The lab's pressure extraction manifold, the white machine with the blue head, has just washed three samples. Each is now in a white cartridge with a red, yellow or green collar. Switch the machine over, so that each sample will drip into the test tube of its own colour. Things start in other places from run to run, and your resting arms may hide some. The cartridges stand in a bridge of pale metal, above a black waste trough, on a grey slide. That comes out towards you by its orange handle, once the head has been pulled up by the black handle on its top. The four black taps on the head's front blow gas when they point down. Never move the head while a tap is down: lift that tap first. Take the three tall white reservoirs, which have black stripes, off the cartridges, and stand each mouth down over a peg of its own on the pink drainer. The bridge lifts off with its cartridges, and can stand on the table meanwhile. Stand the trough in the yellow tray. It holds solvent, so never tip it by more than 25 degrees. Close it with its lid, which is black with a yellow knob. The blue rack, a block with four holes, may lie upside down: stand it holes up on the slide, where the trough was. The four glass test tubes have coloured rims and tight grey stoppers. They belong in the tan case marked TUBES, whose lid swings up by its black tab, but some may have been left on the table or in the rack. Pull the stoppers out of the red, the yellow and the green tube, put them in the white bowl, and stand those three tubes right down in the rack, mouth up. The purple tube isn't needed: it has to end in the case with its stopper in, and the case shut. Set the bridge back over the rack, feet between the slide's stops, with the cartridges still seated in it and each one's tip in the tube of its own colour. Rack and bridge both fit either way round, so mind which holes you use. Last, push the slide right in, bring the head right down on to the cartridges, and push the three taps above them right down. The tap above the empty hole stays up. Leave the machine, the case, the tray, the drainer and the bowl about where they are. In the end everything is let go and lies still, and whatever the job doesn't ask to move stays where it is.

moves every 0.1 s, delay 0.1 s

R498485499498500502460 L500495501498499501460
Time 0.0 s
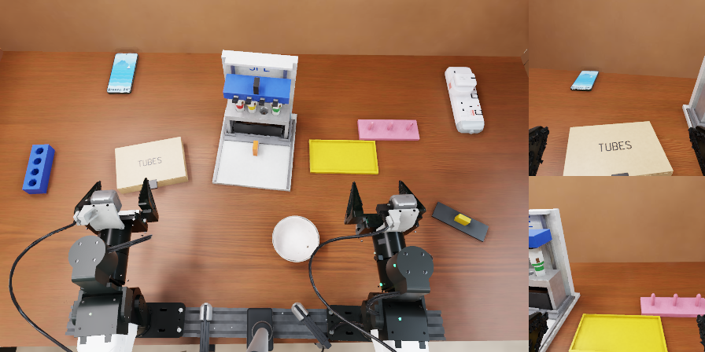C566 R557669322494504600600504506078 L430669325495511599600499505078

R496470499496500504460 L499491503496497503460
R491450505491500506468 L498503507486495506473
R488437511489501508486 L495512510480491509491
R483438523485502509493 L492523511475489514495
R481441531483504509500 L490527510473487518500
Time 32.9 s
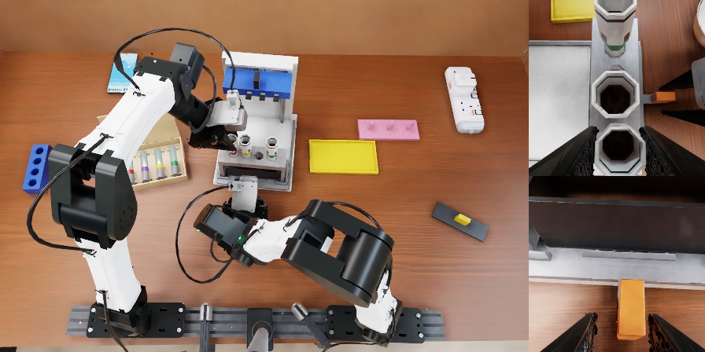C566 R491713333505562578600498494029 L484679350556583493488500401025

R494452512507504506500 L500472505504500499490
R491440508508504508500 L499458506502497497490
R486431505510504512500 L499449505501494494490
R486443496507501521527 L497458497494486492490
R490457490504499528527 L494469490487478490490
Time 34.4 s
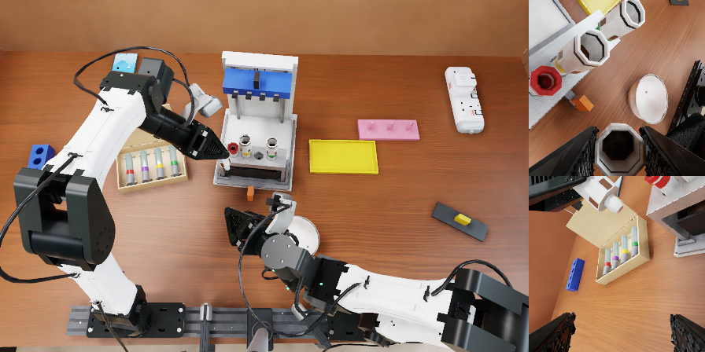C566 R486678308430523568547586521055 L479670339576565489552431450025

R501487491500492518500 L498484484469472488490
R500498503499497510500 L498484484469473488490
R497502510500500504500 L497485485468473487490
R498502513 L497485485468474487490
R500497511501503502500 L497486484467475487490
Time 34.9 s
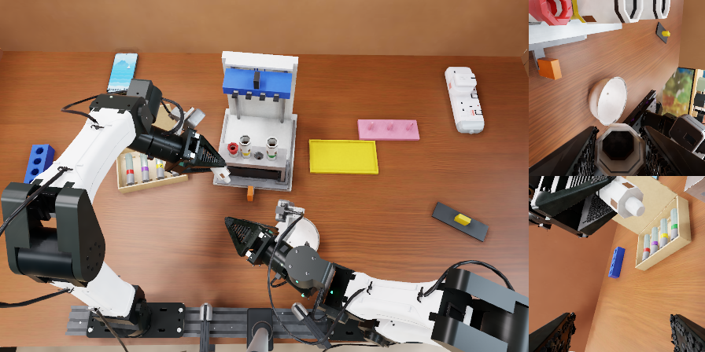C566 R484679306423516562537590523055 L477671334583555490555417498025

R503494509501505503500 L498486484466476487490
R504491509502506503500 L498486485466477487490
R504491510502506503500 L498486485466477486490
R504491510502506503500 L497486485466478486490
R504491510502505503500 L497486484464479486490
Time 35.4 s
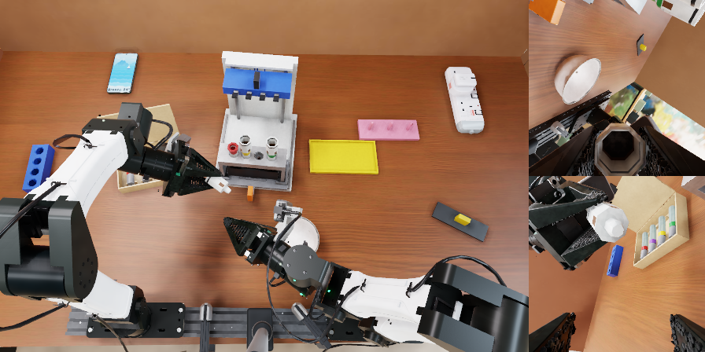C566 R483680306423516561536591522055 L475674327591541493538426555025

R505491509502505502500 L497487484464480486490
R505491509502505502500 L497488485465481486490
R504490510502505502500 L497488486467482486490
R504490510502505502500 L498488487469484486490
R504490510502505503500 L498491490473486487490
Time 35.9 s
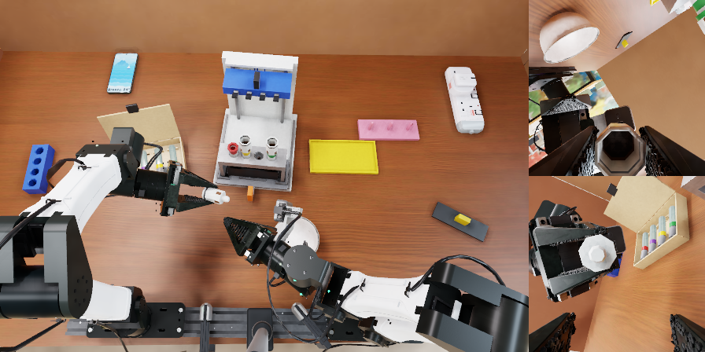C566 R483680306423516561536590522055 L474676320595530498515456588025

R504490509502505503500 L498494492477489488490
R504490509502505503500 L498500497483492490490
R504490510502505503500 L498505501489494492490
R504490510502505503500 L499506501493497496490
R504490510502505502500 L501506497494499500490
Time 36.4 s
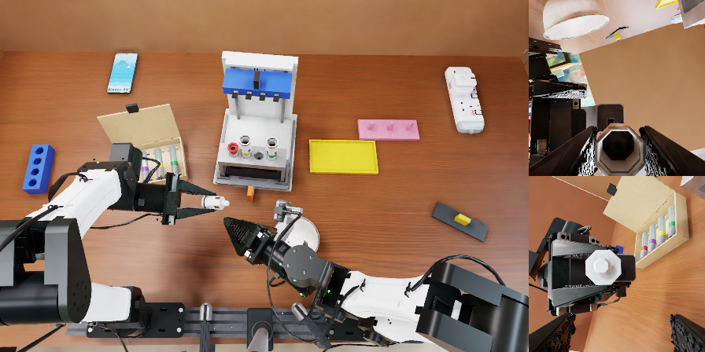C566 R483680306423516561536591522055 L473680318597524500506473596025

R504490509502505502500 L501500498
R504490510502505502500
R504489510502505503500 L500497500
R504489510502505503500 L500497500
R504489510502505503500 L500497500
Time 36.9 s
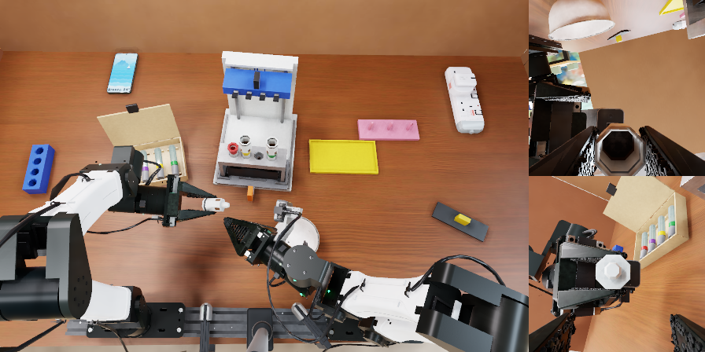C566 R483680306423516561536590522055 L473681317597525500506476597025

R504489510502505503500 L500497500
R504489510502505503500 L500497500
R504490510502505503500 L500497500
R504490509502505503500 L500497500
R503490508502505502500 L500497500
R503490508502505502500 L500497500
R504490509502505502500 L500497500
R503490508502504502500 L500497500
R503490508502504502500 L500497500
